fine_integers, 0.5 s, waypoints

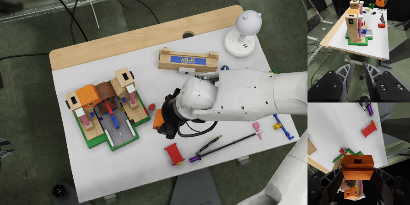R 355 -129 225, 14 37 -92, -89 44 4, 55. L 389 327 222, 15 -61 -78, -97 -24 0, 21. Camera 83 -37 1230, 31 -8 -95, -26 -96 0
35454,-12900,22547,-14662,23871,3496,5548,38947,32658,22201,20659,-16248,7265,2136

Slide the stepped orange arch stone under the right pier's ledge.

42767,-1725,22212,-19515,18164,4305,1454,38946,32656,22200,20661,-16245,7262,2199
